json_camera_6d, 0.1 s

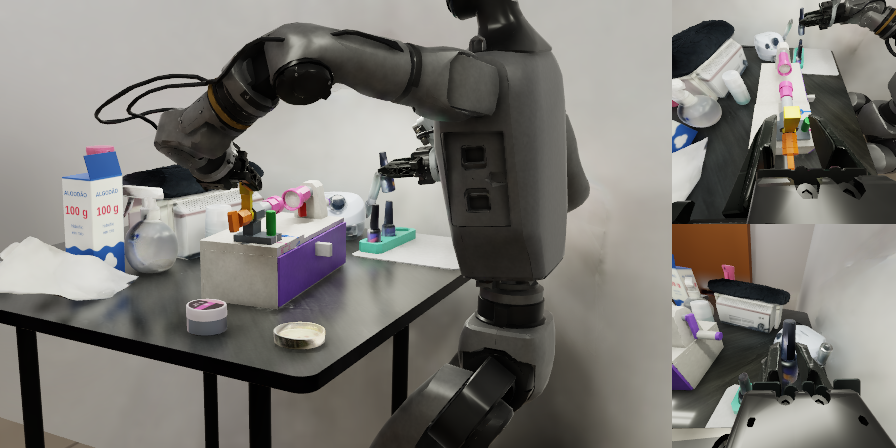R 91 -99 1431, -90 6 43, 39 -32 86, 17. L -124 -54 1075, 33 30 89, 92 8 -37, 33. Camera 340, 1 -98 -21
{"right": {"position": [0.091, -0.099, 1.431], "rotation": [-0.190, -0.944, -0.268, 0.385, -0.323, 0.864], "gripper": 0.017}, "left": {"position": [-0.124, -0.054, 1.075], "rotation": [0.184, -0.951, 0.247, 0.925, 0.082, -0.372], "gripper": 0.033}}

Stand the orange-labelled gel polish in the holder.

{"right": {"position": [0.138, -0.086, 1.461], "rotation": [-0.015, -0.977, -0.212, 0.593, -0.180, 0.785], "gripper": 0.000}, "left": {"position": [-0.133, -0.061, 1.056], "rotation": [0.180, -0.954, 0.238, 0.925, 0.082, -0.372], "gripper": 0.034}}
